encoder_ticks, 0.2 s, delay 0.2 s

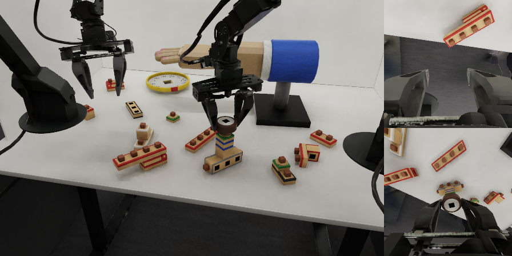R joints 59 5 35 -2 49 30, 159 -25 127, 2 0 -100, 53 -85 2, 51. L joints -4 -28 54 168 -83 165, 111 241 204, -35 -20 -92, 24 -96 12, 51. Camera -451 -73 476, 84 17 -52, 20 -98 0
2719,2110,2450,2020,2606,2389,51,1998,1734,2661,3957,1098,3929,51

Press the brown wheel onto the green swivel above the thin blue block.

2720,2114,2451,2017,2599,2393,11,1998,1734,2661,3958,1098,3929,52
